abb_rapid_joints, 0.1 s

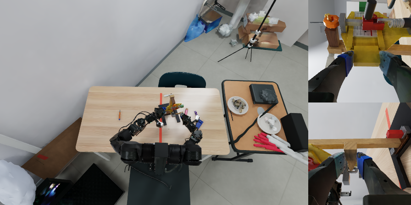R joints 13 -1 40 55 79 26 -68, 361 -156 142, 83 56 -5, -4 -4 -100, 15. L joints -28 -33 57 82 47 15 -15, 351 -30 232, 57 -82 -1, -3 -2 -100, 34. Camera -160 24 1328, 46 2 -89, 4 -100 0
T_ROB_R: MoveAbsJ [12.6,-0.6,40.2,55.3,78.7,26.1,-68.5], vmax, fine, tool0;
T_ROB_R: g_MoveTo 14.7;
T_ROB_L: MoveAbsJ [-27.9,-33.0,57.3,82.0,47.3,14.9,-15.1], vmax, fine, tool0;
T_ROB_L: g_MoveTo 34.0;

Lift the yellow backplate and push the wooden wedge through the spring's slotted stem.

T_ROB_R: MoveAbsJ [11.8,-1.9,39.7,57.3,78.1,25.6,-68.2], vmax, fine, tool0;
T_ROB_R: g_MoveTo 0.0;
T_ROB_L: g_MoveTo 0.3;
